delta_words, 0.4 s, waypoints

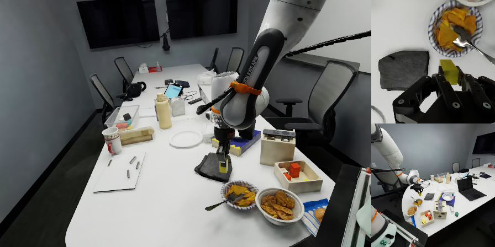R 102 479 631, -2 100 1, -39 0 -92, 28. Camera 630, -4 43 90, 99 10 0

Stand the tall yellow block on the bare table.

R left 124 down 60 away 9 cw 8 tipright 1 close 28
